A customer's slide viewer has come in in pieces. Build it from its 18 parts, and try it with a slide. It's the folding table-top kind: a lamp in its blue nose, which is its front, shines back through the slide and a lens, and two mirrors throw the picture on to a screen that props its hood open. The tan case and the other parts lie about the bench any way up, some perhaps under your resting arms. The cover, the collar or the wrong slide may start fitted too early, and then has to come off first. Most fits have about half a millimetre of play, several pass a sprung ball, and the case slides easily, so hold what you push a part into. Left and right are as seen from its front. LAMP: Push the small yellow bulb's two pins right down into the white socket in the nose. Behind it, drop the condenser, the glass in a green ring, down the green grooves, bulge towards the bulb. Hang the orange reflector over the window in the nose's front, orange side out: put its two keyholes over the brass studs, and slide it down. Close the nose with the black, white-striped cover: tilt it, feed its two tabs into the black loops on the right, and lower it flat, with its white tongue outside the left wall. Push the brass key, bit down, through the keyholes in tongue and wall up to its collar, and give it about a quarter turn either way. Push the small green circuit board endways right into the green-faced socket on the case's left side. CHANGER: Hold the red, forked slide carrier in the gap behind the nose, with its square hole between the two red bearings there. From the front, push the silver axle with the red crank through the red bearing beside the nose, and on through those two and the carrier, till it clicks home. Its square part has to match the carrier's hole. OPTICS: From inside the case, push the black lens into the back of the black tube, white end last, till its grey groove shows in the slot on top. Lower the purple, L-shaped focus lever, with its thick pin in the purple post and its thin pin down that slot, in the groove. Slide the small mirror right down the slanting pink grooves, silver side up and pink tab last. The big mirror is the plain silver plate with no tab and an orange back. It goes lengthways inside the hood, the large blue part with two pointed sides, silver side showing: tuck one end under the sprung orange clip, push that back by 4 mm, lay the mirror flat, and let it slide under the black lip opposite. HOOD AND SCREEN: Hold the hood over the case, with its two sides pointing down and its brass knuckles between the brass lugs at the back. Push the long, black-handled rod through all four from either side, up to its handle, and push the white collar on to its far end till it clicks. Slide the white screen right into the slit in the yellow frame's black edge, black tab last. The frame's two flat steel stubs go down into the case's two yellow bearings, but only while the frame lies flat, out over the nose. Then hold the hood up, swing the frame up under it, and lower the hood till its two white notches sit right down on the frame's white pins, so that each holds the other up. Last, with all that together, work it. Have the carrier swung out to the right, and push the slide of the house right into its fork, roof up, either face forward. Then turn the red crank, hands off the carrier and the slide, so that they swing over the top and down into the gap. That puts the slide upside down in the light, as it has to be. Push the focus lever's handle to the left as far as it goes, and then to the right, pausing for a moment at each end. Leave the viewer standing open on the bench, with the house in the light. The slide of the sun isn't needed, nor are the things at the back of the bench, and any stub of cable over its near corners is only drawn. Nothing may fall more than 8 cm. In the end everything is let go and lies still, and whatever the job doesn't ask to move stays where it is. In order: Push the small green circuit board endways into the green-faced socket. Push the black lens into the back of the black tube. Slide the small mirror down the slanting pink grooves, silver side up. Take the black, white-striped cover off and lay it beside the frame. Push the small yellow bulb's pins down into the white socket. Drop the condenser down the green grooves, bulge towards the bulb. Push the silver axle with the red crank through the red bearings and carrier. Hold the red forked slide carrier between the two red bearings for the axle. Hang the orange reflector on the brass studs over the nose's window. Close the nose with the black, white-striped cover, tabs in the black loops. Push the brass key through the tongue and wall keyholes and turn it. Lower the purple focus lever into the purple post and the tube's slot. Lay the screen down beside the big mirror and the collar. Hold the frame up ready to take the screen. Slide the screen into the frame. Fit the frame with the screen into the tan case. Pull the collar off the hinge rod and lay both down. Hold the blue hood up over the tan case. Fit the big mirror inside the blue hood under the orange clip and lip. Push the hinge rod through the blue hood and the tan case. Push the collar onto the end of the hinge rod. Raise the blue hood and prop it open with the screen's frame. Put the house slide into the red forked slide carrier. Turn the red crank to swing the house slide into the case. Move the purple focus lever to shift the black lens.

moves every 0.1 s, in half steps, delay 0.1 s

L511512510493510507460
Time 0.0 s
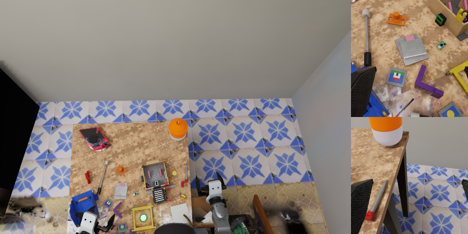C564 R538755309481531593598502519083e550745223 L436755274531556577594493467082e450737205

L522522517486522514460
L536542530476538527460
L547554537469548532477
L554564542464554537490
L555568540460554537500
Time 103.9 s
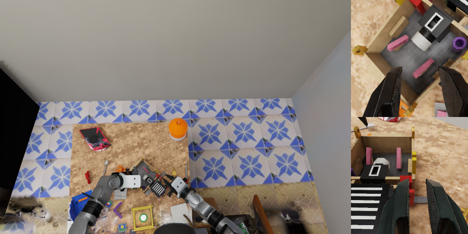C564 R492769309426524562564501577014e557740251 L463768307549581531511530405032e429714250

L477484503503426464500
L474488500496424469500
L472492500492422473500e494506461
L468496495485422480500e496510469
L466498495480424483500
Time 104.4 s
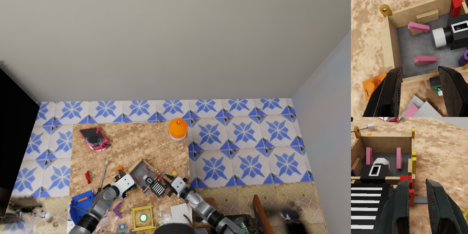C564 R492769309426524562564501577014e557740251 L458767306541571557567519428032e426714241

L463502491471426488500
L464512483463428491500
L461522476452434495500
L461526474446438498500
L456542469441450501500
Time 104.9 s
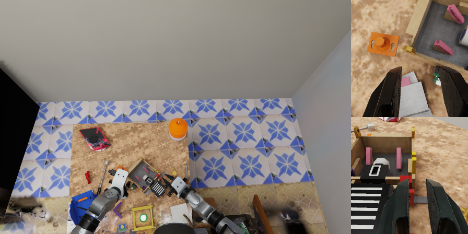C564 R492769309426524562564501577014e557740251 L451768305515582555596502470032e427717242

L459554466439460501500
L464556468453476503500
L476552470467486503500
L483534477483494504500
L490518488493498503500
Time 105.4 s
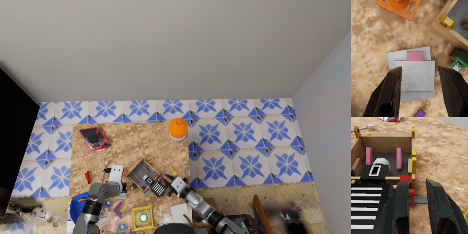C564 R492769309426524562564501577014e557740251 L445776301505596529600497493032e431719252

L491508495
L494504497
L492504497
L494504497
L494504497
L494504497
L494504497
L494504497
L494504497
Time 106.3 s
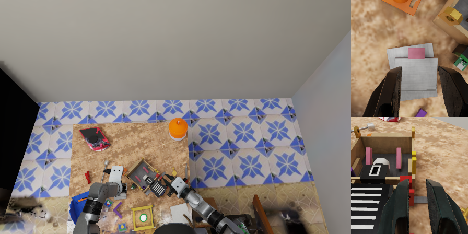C564 R492769309426524562564501577014e557740251 L445777301505596527600497493032e432720252

L496504497
L499502496
L499502496
hold
hold
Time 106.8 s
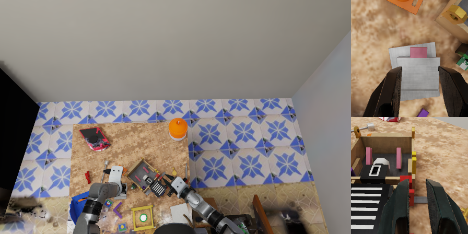C564 R492769309426524562564501577014e557740251 L444777300504596527600498493032e432720252

hold
L500506500
L500510502
L499512504
L497512504
L497510504
L499510506
L501512506
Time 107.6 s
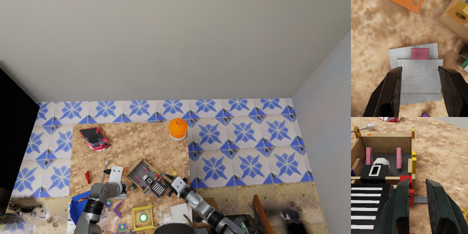C564 R492769309426524562564501577014e557740251 L444779301504596526600498493032e432720252

L499510506
L499508506
L499510506
L501512506
L499510506
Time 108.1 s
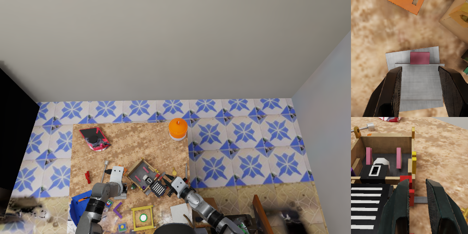C564 R492769309426524562564501577014e557740251 L444782301504596526600497493032e433721253

L499508506
L499510506
L499512506
L499508506
L499504504
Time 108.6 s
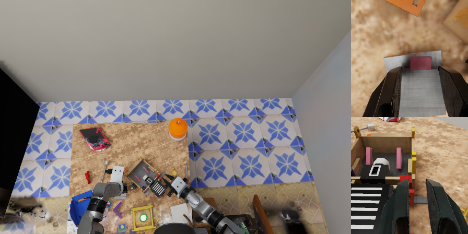C564 R492769309426524562564501577014e557740251 L444784302504596526600497493032e434722253

hold
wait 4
L500502502
L500506502
L500508502
L500508500
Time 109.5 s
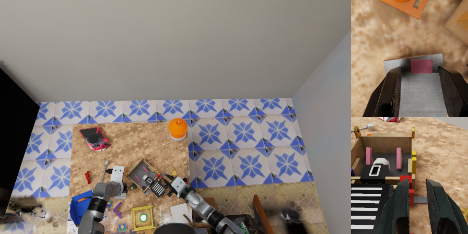C564 R492769309426524562564501577014e557740251 L444785303504596527600498493032e434722254

L501508496
L501506494498498500467
L501506494498498500467
L505506493496500497481
L503506492496500497481
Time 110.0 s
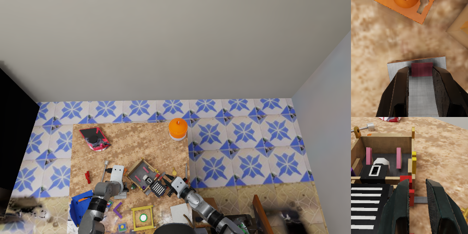C564 R492769309426524562564501577014e557740251 L443785304503596528600499494019e434722254

L503506492496500497482
L505506491
L505506491
L505506493
L503506492
L500500500500500500490
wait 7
R515486494 L500488498
R532474487498502502500 L500476498
R547458481 L502456500502500500490
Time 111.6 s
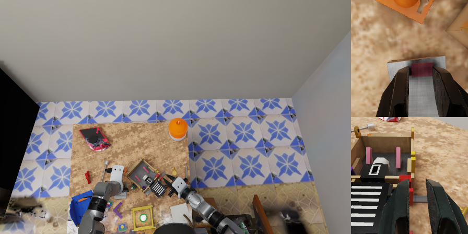C564 R494768309426524563565500576014e559740250 L444784303503596528600498494019e434722254

R550450477 L499440504506498503490
R541454482500498502500 L506418517521496509490
R528462486 L512404528534492517490
R513478494 L521412539551482522490
R507490497 L525424550561472523490
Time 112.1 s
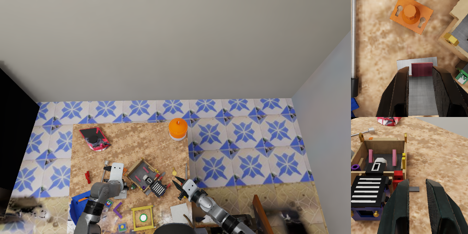C564 R503760305426524562565501576014e569735246 L444771306494592539600508497019e433722252

L524434556566460522490e535566485
L522436558566452520490e553572500
L508440554562440517490
L501442549557434514490
L508460544547432509490
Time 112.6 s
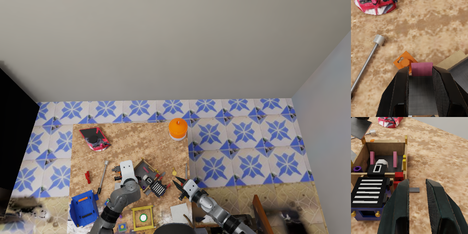C564 R504759305426524562565502576014e570735245 L451760317466566567593513534019e442734251

L506470541540430506490
L502506529528442504490
L499534518518456503490e579520512
L495542509511474506490e557518498
L497534508507486505490
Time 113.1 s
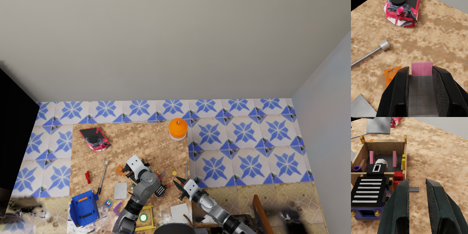C564 R504759305426524562565502576014e570734245 L454760324438552559570503571019e459740257

L487514504505494507490
L501504504
L504494503
L504492501
L506492501
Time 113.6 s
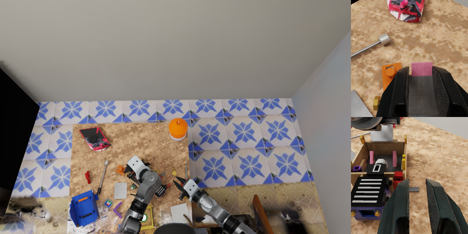C564 R504759305426524562565502576014e570734245 L452764324435551556566503575019e463741257

L506492503504502503490
L506492503503504505490
L506492503503504505490
L508492503
L508492503
L506492503
L508492503
L508492503
L508492503
L508492503
L508492503
L506492503
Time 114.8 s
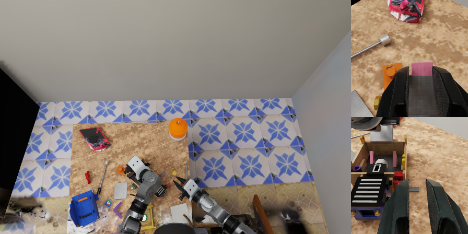C564 R504759305426524562565502576014e570734245 L452764324434550556566503575019e463741256

L504494503
hold
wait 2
L504506499500500498490
L507512497
L509516495499500496490
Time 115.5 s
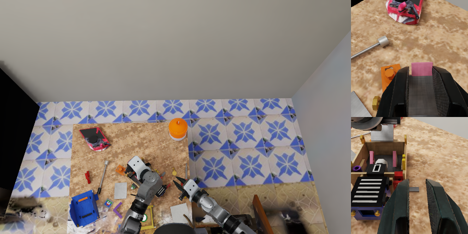C564 R504759305426524562565502576014e570734245 L453764325435549558567502574019e463741256

L509516495
L507514493
L509514493
L509514493e518510486
L509512493e520510487
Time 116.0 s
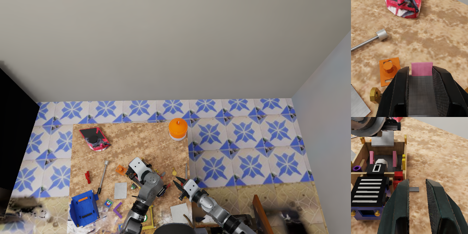C564 R504759305426524562565502576014e570734245 L454766324435550558567502574019e464742255

L503510492
L499504496
hold
hold
L502504498
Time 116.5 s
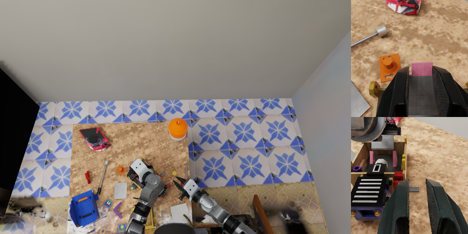C564 R504759305426524562565502576014e570734245 L455767323435550557567502574019e467743254

L502502500
L504500501500500498490
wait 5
L504502501
L506504499500500498490
L507508495
L507510493
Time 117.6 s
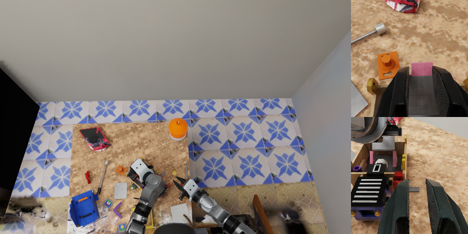C564 R504759305426524562565502576014e570734245 L456768323436551557567501574019e467743254

L505510495
L507510495
L507512493
L507512493e518506490
L509514493e520506489
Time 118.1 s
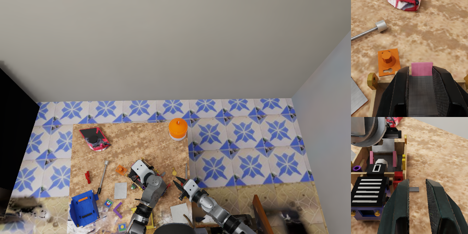C564 R504759305426524562565502576014e570734245 L457769322435550557566500575019e468744253

L507514493
L503506496
L503510494
L505514493
L505514493
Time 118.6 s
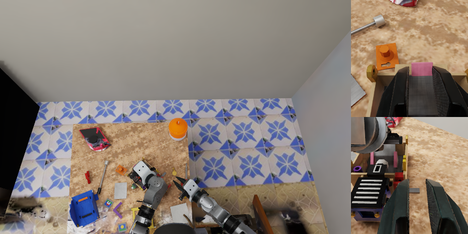C564 R504759305426524562565502576014e570734245 L458770321436550558566499575019e471744252

L500500500500500500490
hold
hold
hold
hold
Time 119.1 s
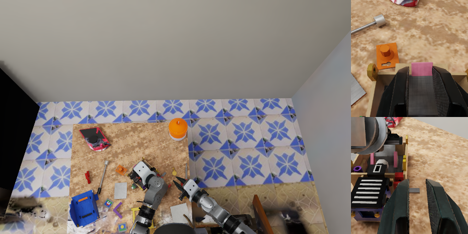C564 R504759305426524562565502576014e570734245 L458770321435550557566499575019e471744251

L502504502
L499508504498504500490
L497508506
L502512502496506499490
L500500500500500500490
L500500500
hold
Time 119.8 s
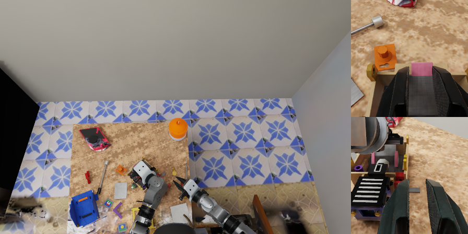C564 R504759305426524562565502576014e570734245 L458770322436550558567499574019e471744252

hold
L498504502493502495490
L497506504487504490490
L497508504485506490490
L497510504485506490490
L504512499489504494490
L507516495492502497490
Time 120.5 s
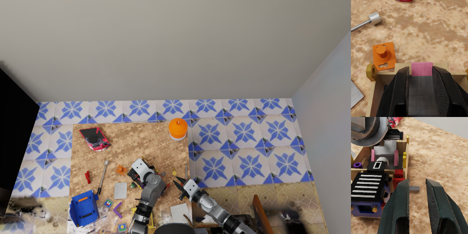C564 R504759305426524562565502576014e570734245 L457770323440557556568500573019e469743253

L507514493
L507516491
L510520489
L508520489
L510524487494502499490
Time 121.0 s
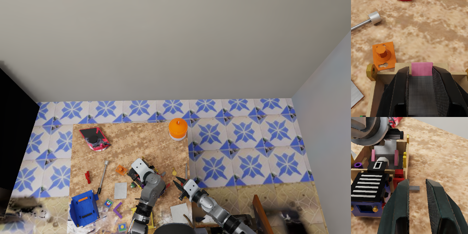C564 R504759305426524562565502576014e570734245 L457770323440557556568500573019e470743253

L512526486494504499490e516506486
L512526486492504499490e516506486
L500500500500500500490
L500500500
hold
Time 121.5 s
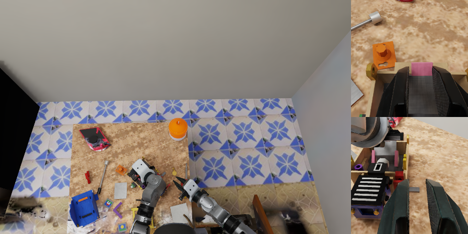C564 R504759305426524562565502576014e570734245 L458770322439556556567499574019e471744252

L503504496
L503506496
L505506497498500500514
L503506496498500500509
L502506498498500500507
